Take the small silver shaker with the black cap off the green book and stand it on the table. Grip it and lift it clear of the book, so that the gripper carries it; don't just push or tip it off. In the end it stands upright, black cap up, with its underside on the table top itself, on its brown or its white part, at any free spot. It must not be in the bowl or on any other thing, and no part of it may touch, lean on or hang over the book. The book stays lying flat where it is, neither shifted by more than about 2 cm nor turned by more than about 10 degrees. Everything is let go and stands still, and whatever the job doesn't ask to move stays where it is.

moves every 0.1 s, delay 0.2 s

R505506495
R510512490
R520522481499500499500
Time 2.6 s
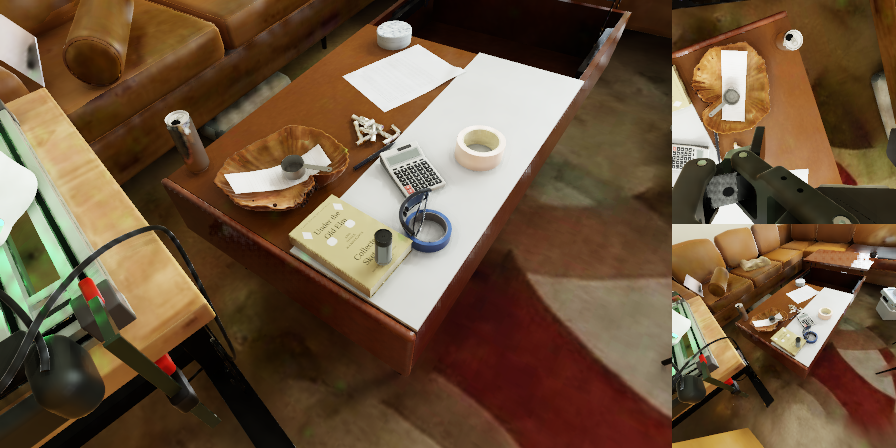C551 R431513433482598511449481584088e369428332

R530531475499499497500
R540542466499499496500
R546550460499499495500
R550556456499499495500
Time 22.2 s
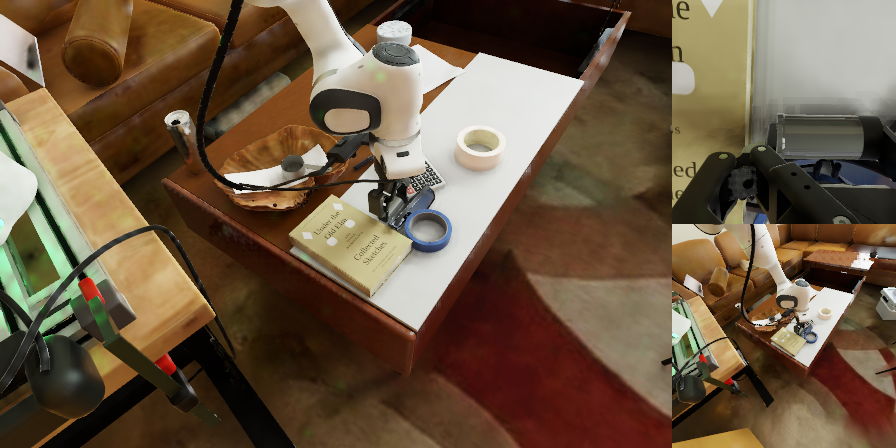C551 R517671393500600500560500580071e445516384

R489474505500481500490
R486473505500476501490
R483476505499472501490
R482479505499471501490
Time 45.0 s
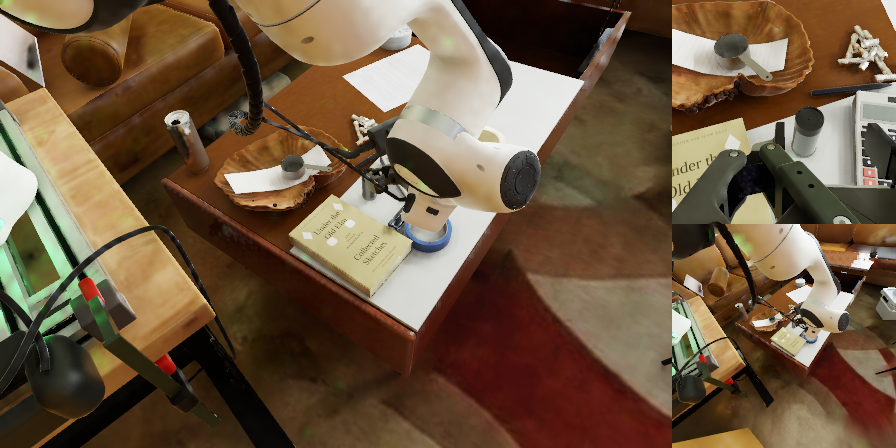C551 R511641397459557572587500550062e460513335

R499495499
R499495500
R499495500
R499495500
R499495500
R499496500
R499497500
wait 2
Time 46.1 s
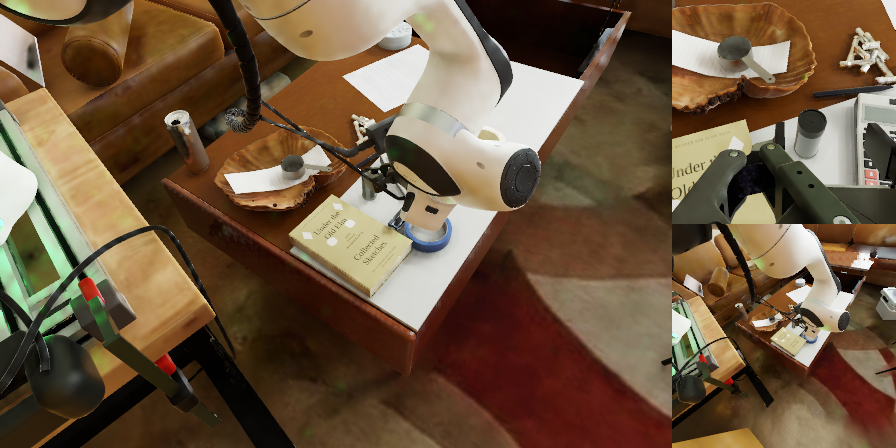C551 R511640396459557571587500550062e460511335

done
